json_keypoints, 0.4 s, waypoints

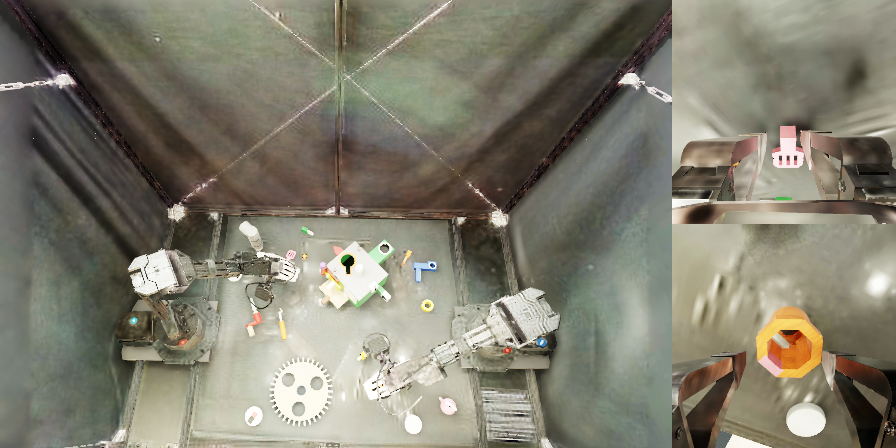R -147 -153 70, -2 2 -100, 44 -90 -2, 57. L 234 172 16, 37 -15 -91, 39 92 0, 26. Camera -223 0 1250, 44 0 -90, 2 -100 1
{"right": {"points": [-144.7, -154.8, 189.5, -163.5, -118.2, 70.5, -129.7, -187.2, 68.7]}, "left": {"points": [189.0, 190.4, 125.4, 242.8, 193.2, 15.6, 224.9, 150.5, 15.6]}}

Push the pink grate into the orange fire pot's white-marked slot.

{"right": {"points": [-143.0, -157.1, 179.2, -161.5, -122.6, 59.3, -127.0, -191.9, 59.0]}, "left": {"points": [192.4, 192.4, 123.8, 246.3, 195.2, 14.1, 229.0, 151.9, 14.4]}}
